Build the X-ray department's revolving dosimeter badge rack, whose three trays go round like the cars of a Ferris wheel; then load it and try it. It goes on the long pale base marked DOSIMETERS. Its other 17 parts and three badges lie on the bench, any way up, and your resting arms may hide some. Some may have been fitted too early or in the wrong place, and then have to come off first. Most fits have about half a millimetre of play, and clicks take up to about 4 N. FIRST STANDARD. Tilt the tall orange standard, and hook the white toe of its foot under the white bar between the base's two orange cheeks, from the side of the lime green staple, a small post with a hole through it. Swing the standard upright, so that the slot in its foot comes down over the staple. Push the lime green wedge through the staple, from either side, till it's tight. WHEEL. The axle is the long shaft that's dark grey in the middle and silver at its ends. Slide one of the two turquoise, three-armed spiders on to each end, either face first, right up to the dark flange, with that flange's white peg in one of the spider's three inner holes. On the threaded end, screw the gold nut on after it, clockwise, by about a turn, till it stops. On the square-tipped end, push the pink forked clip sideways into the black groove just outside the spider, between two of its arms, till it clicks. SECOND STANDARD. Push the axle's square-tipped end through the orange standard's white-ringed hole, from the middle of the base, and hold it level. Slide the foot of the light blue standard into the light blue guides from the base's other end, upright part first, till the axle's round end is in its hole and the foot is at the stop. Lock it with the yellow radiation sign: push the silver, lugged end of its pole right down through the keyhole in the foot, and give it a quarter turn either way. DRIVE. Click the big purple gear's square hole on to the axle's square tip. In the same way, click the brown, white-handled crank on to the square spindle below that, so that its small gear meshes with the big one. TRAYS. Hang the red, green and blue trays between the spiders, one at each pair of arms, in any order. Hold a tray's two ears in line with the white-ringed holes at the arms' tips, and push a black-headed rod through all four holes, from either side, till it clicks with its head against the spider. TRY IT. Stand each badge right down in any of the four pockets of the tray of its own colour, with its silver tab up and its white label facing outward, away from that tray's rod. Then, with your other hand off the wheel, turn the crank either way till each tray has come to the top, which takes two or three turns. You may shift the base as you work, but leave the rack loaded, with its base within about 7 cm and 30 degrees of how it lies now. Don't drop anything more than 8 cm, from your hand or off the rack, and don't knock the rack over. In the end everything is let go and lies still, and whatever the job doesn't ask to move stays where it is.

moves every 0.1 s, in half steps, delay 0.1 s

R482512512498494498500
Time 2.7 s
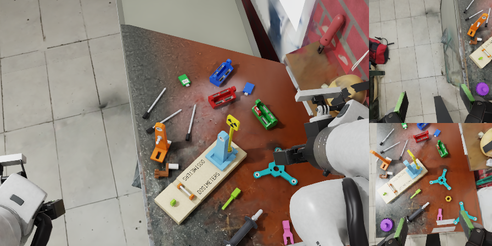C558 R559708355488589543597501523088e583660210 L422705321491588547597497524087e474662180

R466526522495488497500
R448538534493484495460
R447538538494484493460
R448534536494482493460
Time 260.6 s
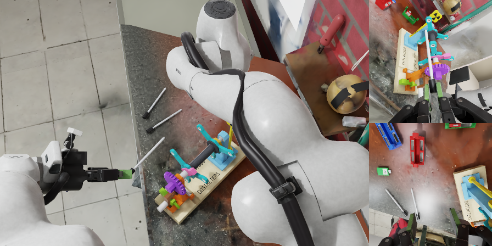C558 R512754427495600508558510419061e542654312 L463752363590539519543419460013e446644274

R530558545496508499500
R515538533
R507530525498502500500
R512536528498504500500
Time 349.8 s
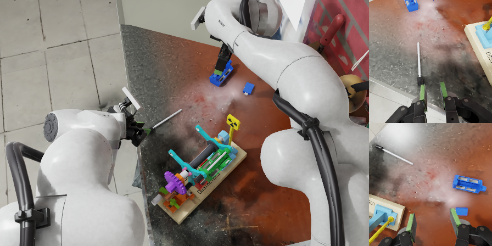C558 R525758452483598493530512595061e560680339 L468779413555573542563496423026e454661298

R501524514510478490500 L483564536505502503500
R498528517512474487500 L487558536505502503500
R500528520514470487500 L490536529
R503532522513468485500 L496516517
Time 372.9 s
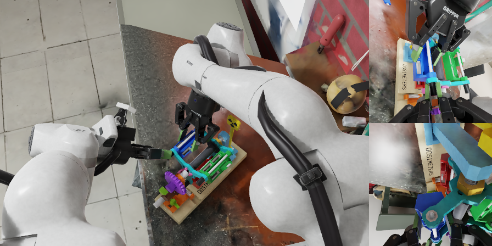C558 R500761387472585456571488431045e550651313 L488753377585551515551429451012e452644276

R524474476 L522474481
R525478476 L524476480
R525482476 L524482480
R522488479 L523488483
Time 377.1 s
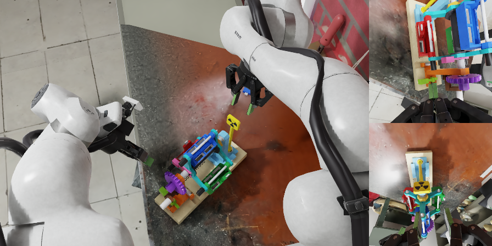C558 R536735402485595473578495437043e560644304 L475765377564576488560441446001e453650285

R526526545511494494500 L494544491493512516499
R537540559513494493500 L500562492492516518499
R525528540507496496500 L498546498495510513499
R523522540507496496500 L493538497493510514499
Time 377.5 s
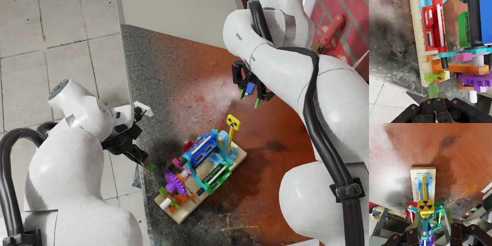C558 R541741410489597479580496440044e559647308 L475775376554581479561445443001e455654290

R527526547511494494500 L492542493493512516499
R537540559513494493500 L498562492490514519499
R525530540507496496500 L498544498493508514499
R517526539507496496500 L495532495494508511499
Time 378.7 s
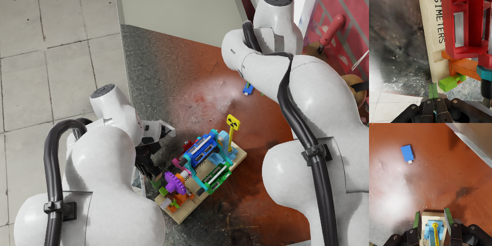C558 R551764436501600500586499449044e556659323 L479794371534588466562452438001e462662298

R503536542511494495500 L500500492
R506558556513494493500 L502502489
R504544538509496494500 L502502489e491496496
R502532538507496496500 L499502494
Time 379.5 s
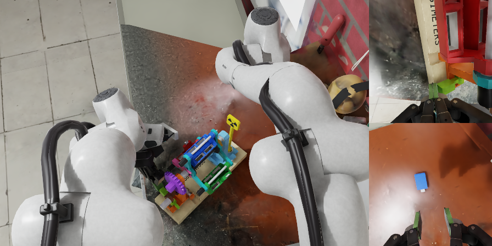C558 R552782453507599514589500455044e554672334 L480794370534588467562452438001e461661298

R503534544509496496500 L500500492
R506554554511494494500 L500500492
R505538534507496496500 L500500492
R504520528507498496500 L500500492
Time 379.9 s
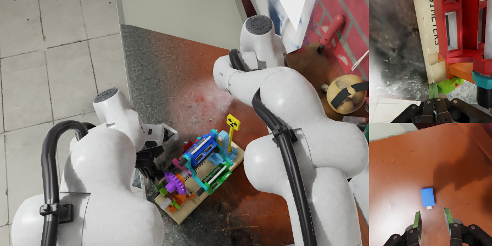C558 R553790461509598520591500458044e553680338 L480794370534588467562452438001e461661297

R504516526505498497500 L500500492
R503524522505498497500 L500500492
R501516512 L500500492
R503496503 L503498493
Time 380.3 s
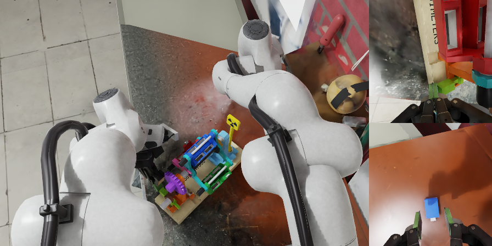C558 R553793464510597524591500459044e552684340 L480794369534588467562452438001e461661297

R502496500 L494494501
L488488509
L484486512
L481490514
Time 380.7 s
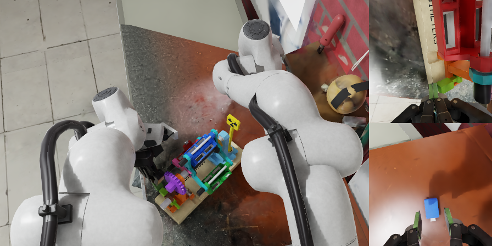C558 R553793464510597523591500459044e552684340 L479792371534588466562452438001e461661297

L484496512
L485496514
L485494514
L482494512
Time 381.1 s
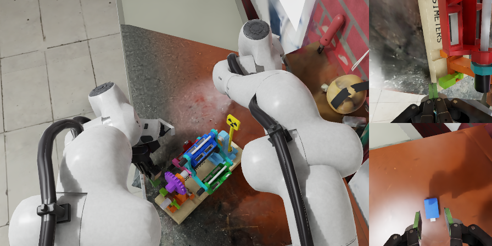C558 R553793464510597524591500459044e552684340 L477791372534588466562452438001e460661298

L486496509
L489500506
L493502504
L493502504
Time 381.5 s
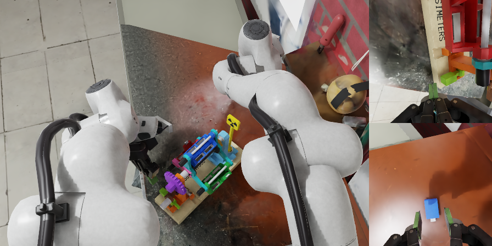C558 R553793464510597524591500459044e552684340 L476790373534588466562452438001e460661298

L493502504
L495502503
hold
hold
hold
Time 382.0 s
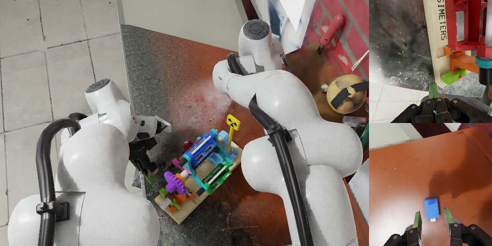C558 R553793464510597524591500459044e552685340 L475790374534588466562452438001e460662298

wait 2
R501514504
R502526508
R502526508
R500518508
R499512504
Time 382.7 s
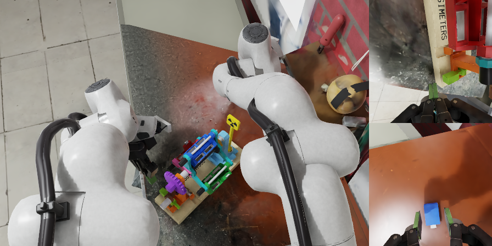C558 R554797466511597524591500459044e552688342 L475790374534588466562452438001e460662299

R499518504
R499518504
R499506504
R498506502
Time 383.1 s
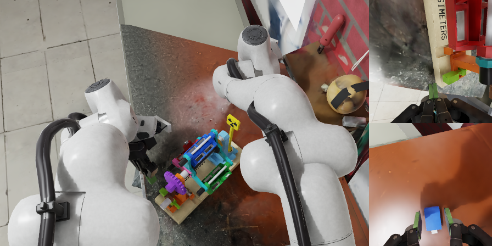C558 R554800467511597524591500459044e553690343 L475790374534588466562452438001e460662299

R498510500
R498516502
R498510502
hold
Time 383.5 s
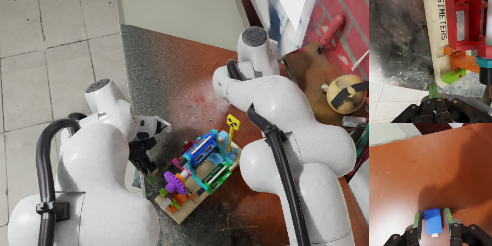C558 R554802467511597524591500459044e553692343 L475790374534588466562452438001e460662299

R498498500498500502460
R498498498498500502460
R500498498498500500460
R498500498500500500470
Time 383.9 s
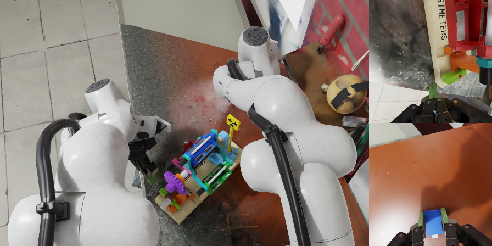C558 R554802467510597523591500459028e553692343 L475790374534588466562452438001e460662299

R498500498500500500473
R500500498500500500473
R502500500500500500473
hold
R499478494 L499490506494494499499
R495454489 L497480513488488501499
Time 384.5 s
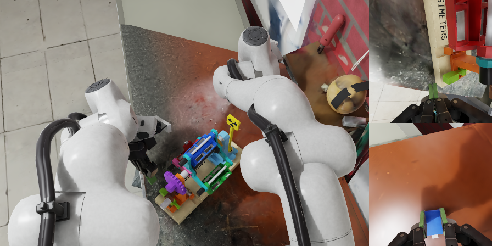C558 R554801467510597523591500459028e553690342 L475790374534587465563451440001e459663299

R485436479498506502490 L493464526480480500499
R480438472497510507490 L492458530476476501499
R468444466497520513490 L493456534473474500499
R460442459496526517490 L493456534473474500499
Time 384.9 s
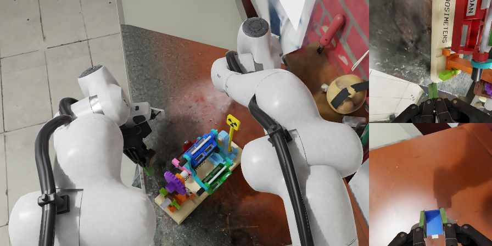C558 R550789462507597522587505451028e552680338 L473782379540581458572444460001e457668303

R456444458494526518490 L495460532475476499540
R457448462494526518490 L494460530478478501540
R471464471495520513490 L496470521484484501540
R471462471497518513490 L496470521484484501530
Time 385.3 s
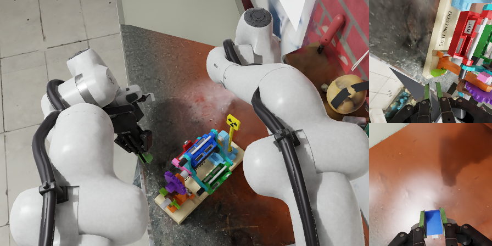C558 R542778455499599517576512436028e551671332 L471775384547574452577439480022e454676309

R465456469497524515490 L497468523480480500521
R469458470497520513490 L497470523484482499512
R467456462495520515490 L499466525482480500500
R464454455494528520490 L509456523478476501500
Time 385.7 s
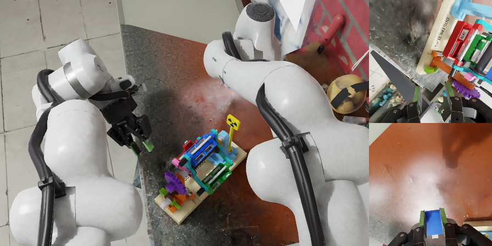C558 R535770449491598516563518425028e552663326 L470769388553569450579439499044e450684312

R456446440494530522490 L511446524473474500500
R459444435494530520490 L513450522473472500500
R463454434494530520490 L519448520473472500500
R462454437496530521490 L521446520475474499500
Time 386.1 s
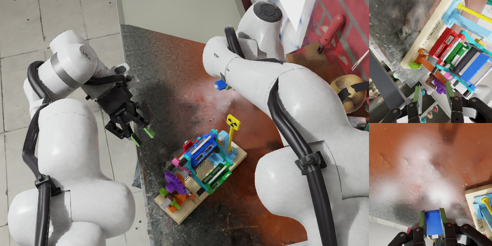C558 R527759436479597514541522412028e554653316 L473758392562559449577442527044e446691315

R461452435496530521490 L518446519475474499500
R461452435496530521490 L518448519473472500500
R468458437496528519490 L520450516476474501500
R473464440496526517490 L520454516478478501500
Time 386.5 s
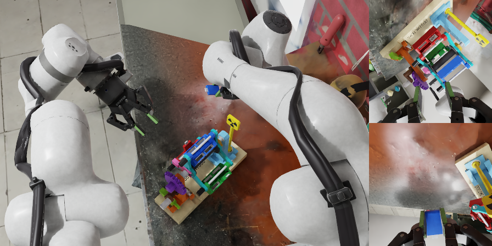C558 R519749423468593517517524404028e557645304 L476748395572550451570450551044e443695316

R482476455497520513490 L515468511484484499500
R482478453497520513490 L518470506484482499500
R482480445497524515490 L523468503482478500500
R485482448499518513490 L527468500485482499500
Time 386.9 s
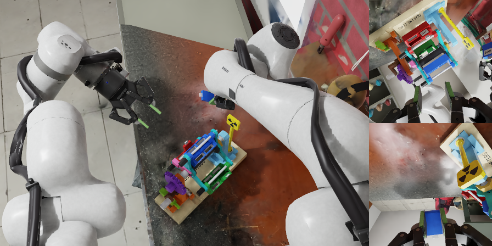C558 R515744413461590520499521402028e560640293 L479742397578544455562458566044e442693315

R486480446499518513490 L530472496484484499500
R486482444495522515490 L534474495480480500500
R487482448499520513490 L530476496484480499500
R487480450498518511490 L527472494486482501500
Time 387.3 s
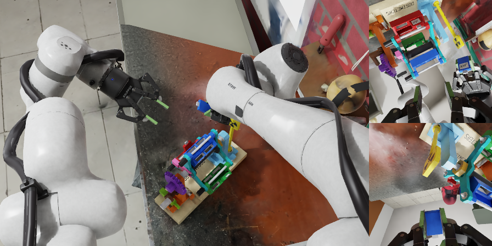C558 R513740401455586524483518403028e564637282 L485736396583539459554467578044e444683312

R489484457498518511490 L527476494484482499500
R488486455498516511490 L528482496485482499500
R492488471500510508490 L520488496490488500500
R494492481499506504490 L518484496490488500500
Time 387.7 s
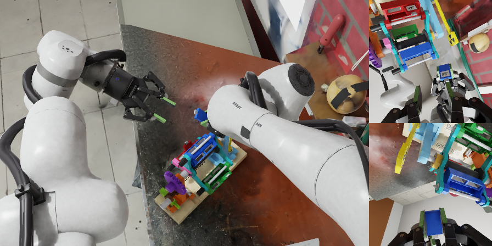C558 R511738393452583527471514405028e568635273 L489732395586536465545475586044e446675308

R495494489499506504490 L518484498490488500500
R495494485501506504490 L520484496490488500500
R495492489501504504490 L517486494492490502500
R496494493500504502490 L514490497492490500500
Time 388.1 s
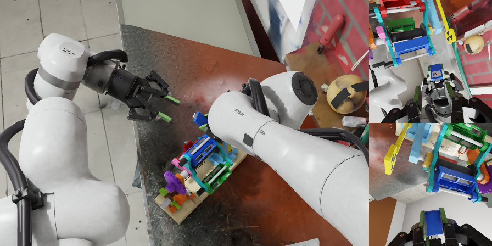C558 R510737390451582529467513406028e569635270 L492729394589534468539482590044e447671305

R497496497 L508494500496494501500
R497496497 L510492500496496501500
R498498500 L512492499494494501500
R498496502 L514490497492492500500
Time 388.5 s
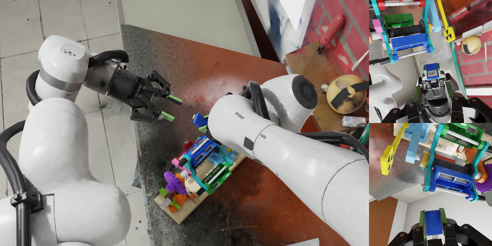C558 R510737389451582529466513407028e569635269 L494728394590533470536486592044e448668303

R498498502 L508494498496492499500
R498498502 L504496499
hold
hold
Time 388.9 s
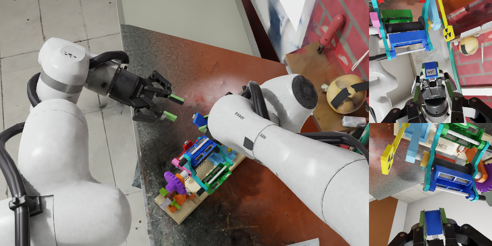C558 R510737390451582529466513407028e569635269 L495727394591532472533488593044e448667302

hold
hold
hold
hold
hold
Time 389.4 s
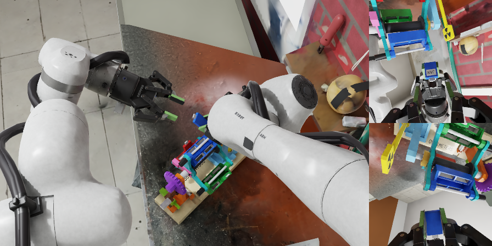C558 R510736390451582529466513407028e569635269 L495727394591532472533488594044e449666302

hold
L517506494
L531510491
L529508492
L519504494
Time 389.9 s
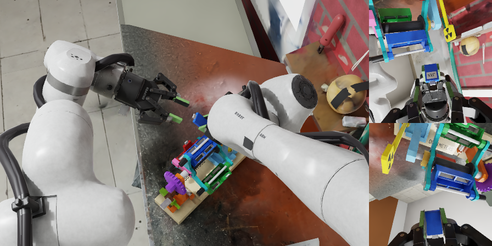C558 R510737390451582529466513407028e569635269 L500728392591532472533488594044e450665301

L513504495
L519508494
L521506495
L511502495
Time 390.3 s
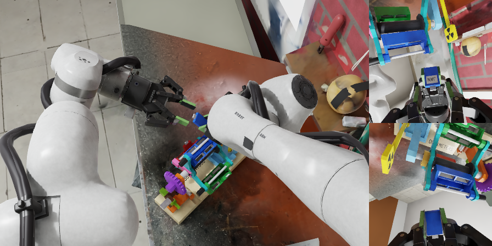C558 R510737390451582529466513407028e569635269 L503730391591532472533488594044e452664300

L507502496
L512504497
L516506497
L512502497
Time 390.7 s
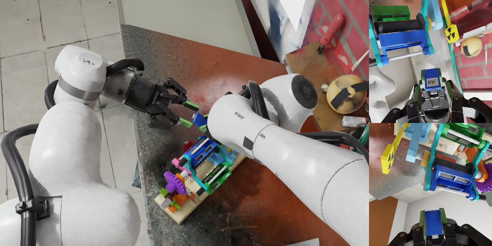C558 R510737390451582529466513407028e569635269 L505730391591532472533488594044e452663300

L503500497
hold
L500500500500500500460
L500500502500500500460
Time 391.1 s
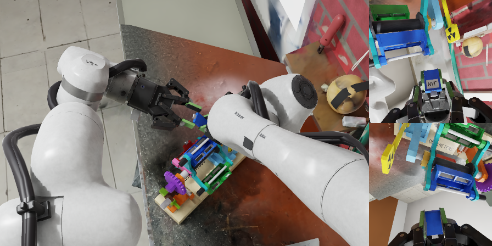C558 R510737390451582529466513407028e569635269 L506730390591532472533488594041e453663300

L500500502500500500460
L500500500500500500469
L500500500500500500473
L500500500500500500473
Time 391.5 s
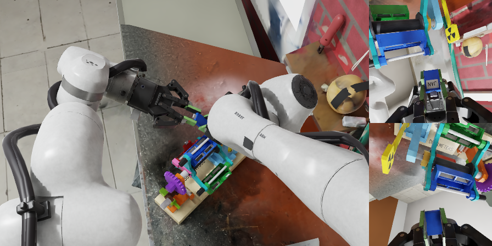C558 R510737390451582529466513407028e569635269 L506730390591532473533487594027e453663300

L500500500500500500473
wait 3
R500500500500500500514
R500498500500500500510
R500498500500500500510
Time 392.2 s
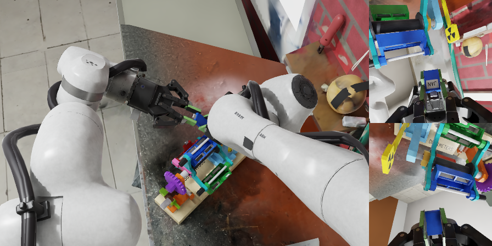C558 R510737390451582529466513407034e569635269 L506730390591532473533487594027e453663300

hold
R513480493
R524462487
R531448481498494500500
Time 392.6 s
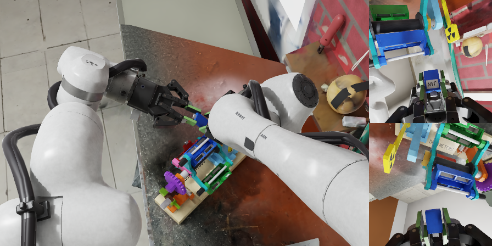C558 R512733389451582529466513407037e571635266 L506730390591532473533487594027e453663300

R526452480498488500500
R515474493498492500500
R504492499
R498504498 L500500498501506506490
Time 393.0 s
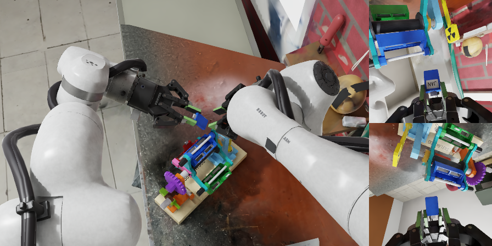C558 R515727387449582526471512405037e573635261 L506730390591532473533487594027e453663300

L502500498505510511490
R498496502498484500500 L503498497509516521490
R497492505496468501500 L503500495511518524490
R498488511492462502500 L501500496512520528490
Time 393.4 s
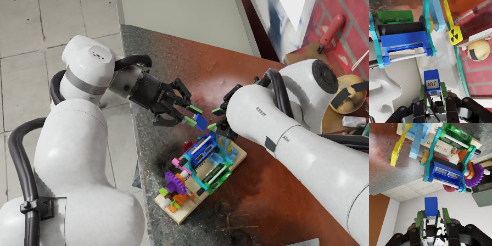C558 R515726386447583519482511402037e573635264 L506730389583545466544487589027e455663300

R497488513492462502500 L501500496512522528490
R492488508492462500500 L501500494510522528490
R496488509492462502500 L501500496510522528490
R498488509492462502500 L499502496512520526490
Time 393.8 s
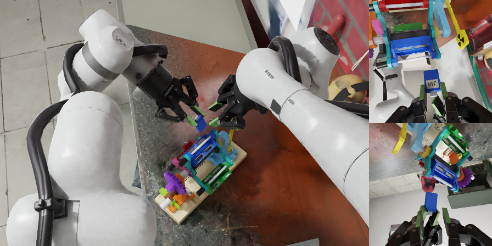C558 R514724388444583499509505401037e570636275 L507730388566563459559490580027e460663300

R497488507492462502500 L499502496512522526490
R496488509494468499500 L499520496507514513490
R497492507496476501500 L498532498502504500490
R499494504498482500500 L494540501500500492490
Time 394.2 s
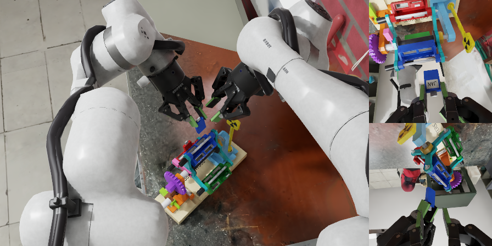C558 R513722389446582483531501405037e566637285 L507733388555572457567492574027e463664300

R500494502498486500500 L496528501
R500496502498490500500 L504510501
R500498502498494500500 L502512500502500498490
R500498502498494500500 L500516500
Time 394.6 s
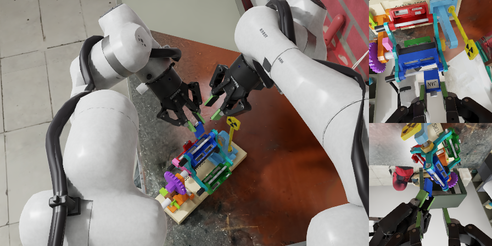C558 R513722389447582478538500407037e564638288 L506737388556571458567490573027e462664301

R498496502500494500500 L500516500501500496490
R500498502500494500500 L502512500501500494490
R500500502500494502500 L500514500
R500498500498494502500 L500514500
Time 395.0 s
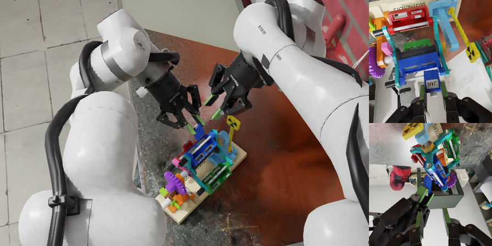C558 R513721389448582476542500409037e564638290 L506740388558570458567488573027e462664301

L502508502
hold
hold
hold
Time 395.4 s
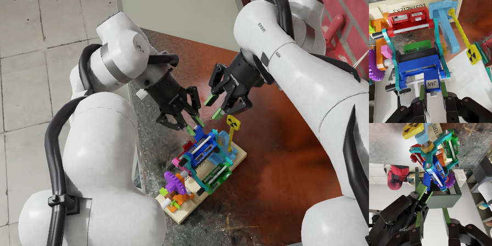C558 R513721389448582475543499410037e564639291 L506741388558570458567488573027e462665301

hold
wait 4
L502502498500498498490
L503506497
L503510495
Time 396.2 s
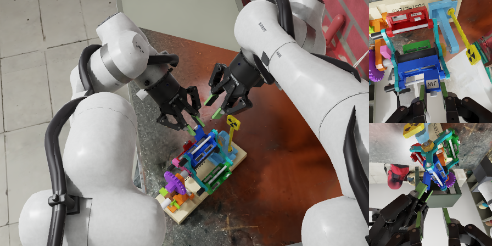C558 R513721389448581475543499410037e564639291 L506742388560569458566488574027e462665301

L501508496
L503506495
L501506496
L501506496
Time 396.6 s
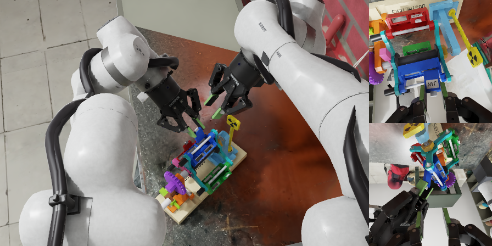C558 R513721389448581475543499410037e564639291 L507744387559569458566488574027e462665301

L499506494
L501506496497500505490
L503506497493502508490
L504504501490504512490
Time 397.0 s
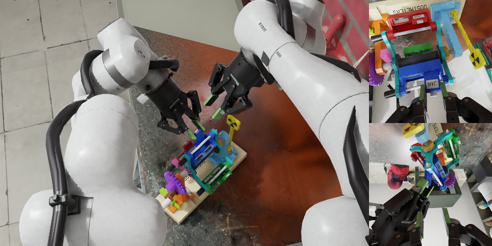C558 R513721389448581475543499410037e564639291 L507745387558569457567490574027e463666302

L503504503488504511490
L501504504492504508490
L500506502497502505490
L502508500
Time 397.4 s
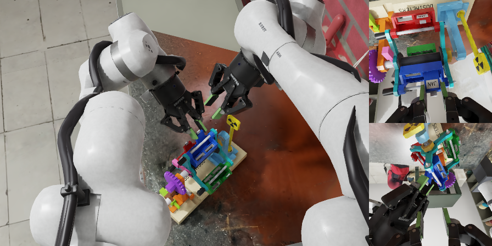C558 R513721389448581475543499410037e564639291 L507746387553570452569498573027e464670305

L501508496
L501508496
L500508498
L502508498
